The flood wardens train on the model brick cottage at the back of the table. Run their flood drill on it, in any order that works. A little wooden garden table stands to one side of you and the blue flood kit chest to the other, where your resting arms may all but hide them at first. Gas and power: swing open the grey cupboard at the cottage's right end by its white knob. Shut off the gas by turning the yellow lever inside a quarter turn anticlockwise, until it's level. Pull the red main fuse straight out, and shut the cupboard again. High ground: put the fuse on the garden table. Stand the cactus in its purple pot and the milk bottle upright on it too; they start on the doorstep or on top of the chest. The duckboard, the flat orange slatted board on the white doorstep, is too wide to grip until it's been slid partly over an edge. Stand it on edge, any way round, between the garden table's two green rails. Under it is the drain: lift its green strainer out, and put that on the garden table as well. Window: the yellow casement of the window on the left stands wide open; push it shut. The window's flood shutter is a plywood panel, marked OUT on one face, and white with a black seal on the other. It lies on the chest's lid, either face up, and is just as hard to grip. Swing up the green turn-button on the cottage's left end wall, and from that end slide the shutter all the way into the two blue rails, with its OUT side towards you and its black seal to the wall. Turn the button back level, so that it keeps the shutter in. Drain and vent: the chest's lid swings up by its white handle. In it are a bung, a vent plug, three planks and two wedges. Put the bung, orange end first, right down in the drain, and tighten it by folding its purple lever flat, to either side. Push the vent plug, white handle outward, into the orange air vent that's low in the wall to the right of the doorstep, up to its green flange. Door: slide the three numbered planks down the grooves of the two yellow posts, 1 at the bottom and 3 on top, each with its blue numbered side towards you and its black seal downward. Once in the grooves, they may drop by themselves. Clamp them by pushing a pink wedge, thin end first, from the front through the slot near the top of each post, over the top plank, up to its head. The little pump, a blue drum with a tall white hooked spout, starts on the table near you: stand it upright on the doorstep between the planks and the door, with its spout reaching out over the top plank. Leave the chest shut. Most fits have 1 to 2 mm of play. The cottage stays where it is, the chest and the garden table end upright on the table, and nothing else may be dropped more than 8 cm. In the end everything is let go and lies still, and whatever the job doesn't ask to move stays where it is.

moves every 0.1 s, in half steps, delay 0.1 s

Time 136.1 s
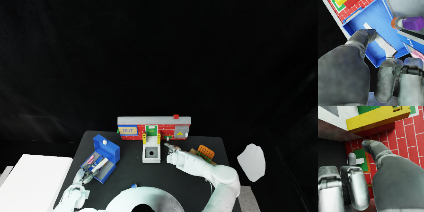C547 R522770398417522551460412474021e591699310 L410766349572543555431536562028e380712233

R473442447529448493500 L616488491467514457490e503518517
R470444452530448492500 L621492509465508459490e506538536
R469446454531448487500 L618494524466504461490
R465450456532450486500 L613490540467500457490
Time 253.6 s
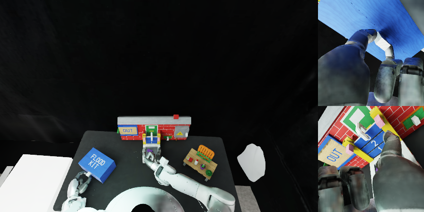C547 R496752383498485599600499502092e587729293 L389782345546540579414500550035e389723230

hold
hold
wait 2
L488488479
L475476458
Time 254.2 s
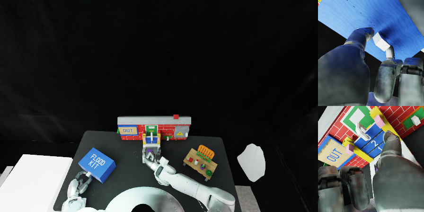C547 R496752383498485599600499502092e587729293 L388780344546540579414500550037e389720228

L473452454
L474430457
L486462475
L497496493
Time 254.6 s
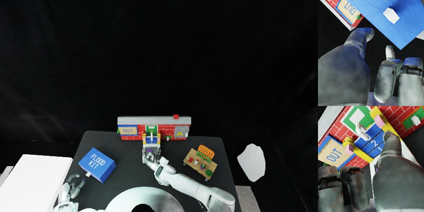C547 R496752383498485599600499502092e587729293 L383770336546540579414500550037e387712221

hold
hold
hold
hold
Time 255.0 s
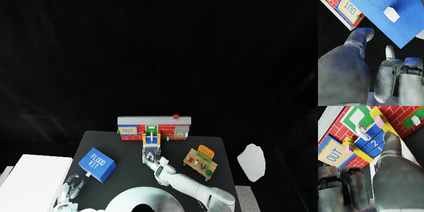C547 R496752383498485599600499502092e587729293 L383770336546540579414500550037e387711221

hold
hold
hold
hold
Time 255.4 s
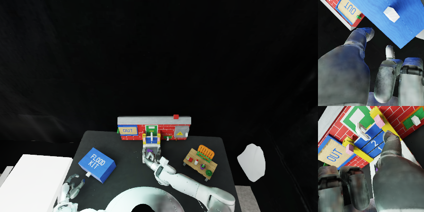C547 R496752383498485599600499502092e587729293 L383770336546540579414500550037e387711221

hold
hold
hold
hold
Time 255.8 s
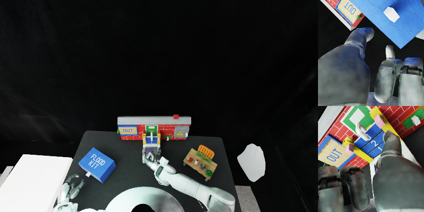C547 R496752383498485599600499502092e587729293 L383770336546540579414500550037e387711221

done
